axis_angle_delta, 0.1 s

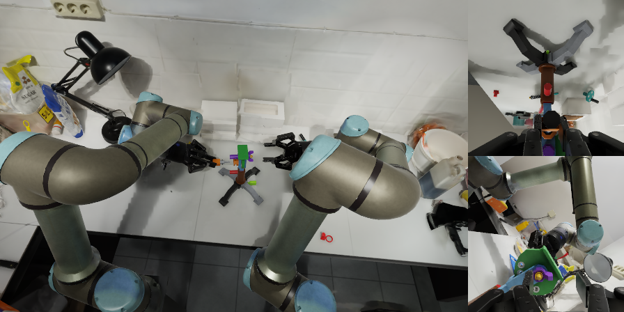R 467 -134 252, -10 99 1, 51 4 86, 53. L 447 59 201, 8 -86 -50, 99 10 -1, 22. Camera -96 -38 1053, 56 2 -83, 6 -100 2

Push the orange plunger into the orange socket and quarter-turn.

right position: 0.0 0.0 0.0; gripper: 5.2
left position: 0.0 -0.3 0.1; rotation: 0.96 -0.14 0.25 0.1; gripper: 0.0
